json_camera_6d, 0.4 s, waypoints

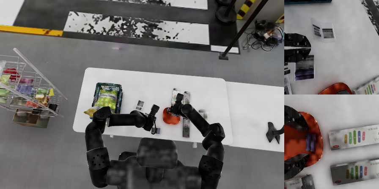R 255 161 1486, 3 26 96, 94 32 -12, 62. L 32 166 1420, -5 -12 99, 88 46 10, 2. Camera 1457, 1 -37 -93
{"right": {"position": [0.255, 0.161, 1.486], "rotation": [0.340, -0.910, 0.237, 0.940, 0.320, -0.118], "gripper": 0.062}, "left": {"position": [0.032, 0.166, 1.420], "rotation": [0.469, -0.880, -0.078, 0.882, 0.462, 0.099], "gripper": 0.002}}

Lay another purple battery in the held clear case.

{"right": {"position": [0.254, 0.163, 1.493], "rotation": [0.339, -0.910, 0.237, 0.940, 0.320, -0.117], "gripper": 0.044}, "left": {"position": [0.032, 0.166, 1.420], "rotation": [0.469, -0.880, -0.079, 0.882, 0.461, 0.099], "gripper": 0.000}}
